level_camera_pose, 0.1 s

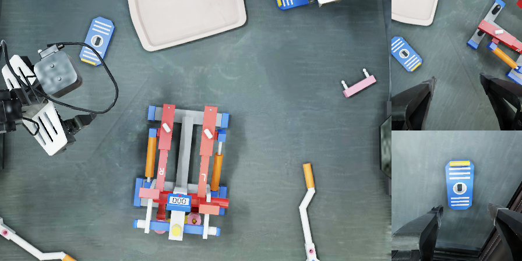R 223 800 310, 1 100 1, -25 0 97, 58. L -179 718 75, 50 84 20, 51 -10 -85, 58. Camera 871, 2 100 3, 100 -2 0
R556700328501600501475500597058 L455679269550584520551490415058

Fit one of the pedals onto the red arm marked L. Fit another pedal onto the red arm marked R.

R556700328501600501476500597059 L456680272547586521556489418059
